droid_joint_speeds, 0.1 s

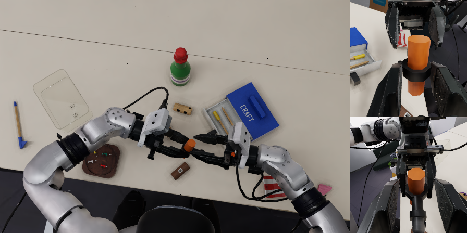R joints -37 -70 38 -19 82 14 44, 235 -23 174, 7 99 -8, 93 -9 -36, 38. L joints -57 61 -57 -7 -75 17 -54, 229 0 151, -18 -96 -22, -93 10 34, 28. Camera 88 7 970, 25 3 -97, 14 -99 0

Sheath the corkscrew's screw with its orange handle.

[-0.02, 0.12, 0.03, 0.01, -0.05, 0.01, -0.05, 0.52, 0.00, 0.00, 0.00, 0.00, 0.00, 0.00, 0.00, 1.00]
